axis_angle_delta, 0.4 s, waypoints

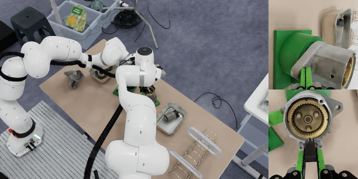R 559 -46 168, 0 0 -100, -29 -96 0, 20. L 621 3 92, -9 -76 -65, -8 -64 76, 0. Camera -37 -475 1303, 42 35 -83, 64 -77 0

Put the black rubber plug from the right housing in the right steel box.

right position: -2.1 -8.6 -0.4; rotation: 0.54 -0.33 0.77 10.3; gripper: 0.0
left position: 0.0 0.1 -0.8; rotation: 1.00 -0.07 0.02 0.4
